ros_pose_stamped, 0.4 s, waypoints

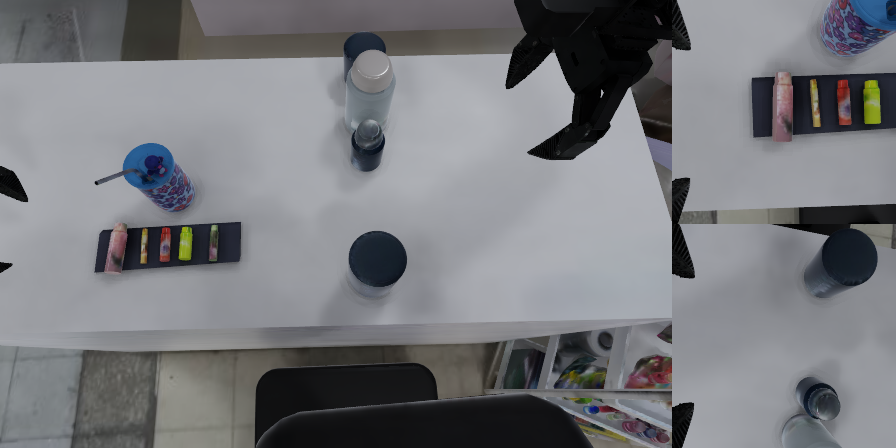R 448 -212 237, -3 25 -97, 99 11 0, 95. L 357 484 122, -1 -17 -98, -100 2 0, 95. Camera 163 30 716, 32 -1 -95, -3 -100 0
right_pose: {position: {x: 0.4476, y: -0.2121, z: 0.2374}, orientation: {x: -0.661, y: -0.740, z: -0.083, w: 0.094}}
right_gripper: {position: 0.0946}
left_pose: {position: {x: 0.3573, y: 0.4841, z: 0.1224}, orientation: {x: 0.697, y: -0.712, z: 0.060, w: 0.063}}
left_gripper: {position: 0.0946}

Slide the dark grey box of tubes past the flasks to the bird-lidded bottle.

finished: true
